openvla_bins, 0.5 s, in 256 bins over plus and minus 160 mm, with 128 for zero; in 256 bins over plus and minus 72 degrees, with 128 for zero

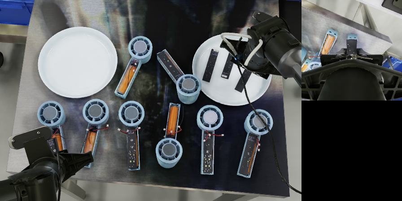R 241 -83 897, 11 16 98, -87 -47 17, 35. L -200 131 787, -11 -4 99, -95 30 -10, 19. Camera 859, 1 -35 -94

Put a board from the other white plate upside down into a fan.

128 127 128 128 128 128 107 128 128 129 129 127 130 44
